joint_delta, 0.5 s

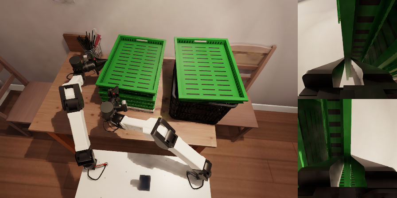R joints 68 146 118 33 73 83, 375 197 236, 100 -8 1, 0 2 100, 11. L joints 17 138 104 39 77 -96, 586 305 227, 51 -86 1, -3 -2 -100, 11. Camera -177 -16 1004, 54 3 -84, 8 -100 2

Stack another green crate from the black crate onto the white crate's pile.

R501517485526500504489 L503512483533505512489
